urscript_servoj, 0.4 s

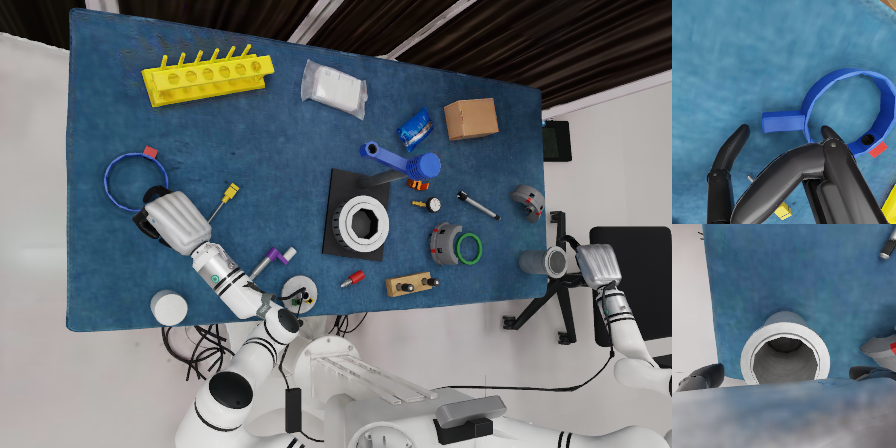R joints 26 -48 -11 -102 -61 60 -28, 315 -512 125, -1 0 -100, 100 2 -1, 98, tips -17 73 140, -26 158 146, -26 72 85, -38 80 64, -56 81 57. L joints -35 -97 -19 -80 15 86 75, 407 447 40, 13 6 -99, 90 40 14, 69, tips 29 84 125, 48 146 139, 41 79 83, 54 82 67, 68 86 54. Camera 345 507 967, 6 -42 -91, -1 -91 42
servoj([0.4476, -0.8334, -0.1944, -1.7818, -1.0586, 1.0392, -0.4810]) # right
rq_move(0) # right
set_thumb([-0.017, 0.073, 0.140]) # right
set_index([-0.026, 0.158, 0.146]) # right
set_middle([-0.026, 0.072, 0.085]) # right
set_ring([-0.038, 0.080, 0.064]) # right
set_little([-0.056, 0.081, 0.057]) # right
servoj([-0.6178, -1.6965, -0.3267, -1.3930, 0.2644, 1.4964, 1.3042]) # left
rq_move(74) # left
set_thumb([0.029, 0.084, 0.125]) # left
set_index([0.048, 0.146, 0.139]) # left
set_middle([0.041, 0.079, 0.083]) # left
set_ring([0.054, 0.082, 0.067]) # left
set_little([0.068, 0.086, 0.054]) # left

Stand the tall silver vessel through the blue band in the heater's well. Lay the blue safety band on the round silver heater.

servoj([0.4371, -0.8844, -0.1935, -1.7443, -1.0531, 1.0513, -0.4896]) # right
servoj([-0.6182, -1.7347, -0.3140, -1.3211, 0.2800, 1.4601, 1.2815]) # left
rq_move(77) # left
